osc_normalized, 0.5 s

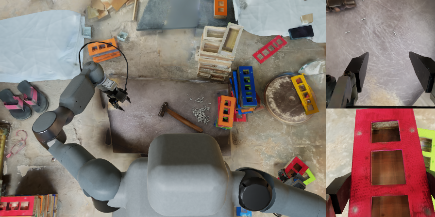R 70 -627 62, 44 -48 -76, -72 -69 2, 83. L 434 241 143, -27 -42 -87, -84 54 0, 55. Camera -6 44 1487, 30 0 -95, -1 -100 0

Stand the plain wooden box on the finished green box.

[-0.170, -0.369, -0.097, -0.025, 0.029, -0.371, 0.18, 0.000, 0.000, 0.000, 0.000, 0.000, 0.000, -0.09]
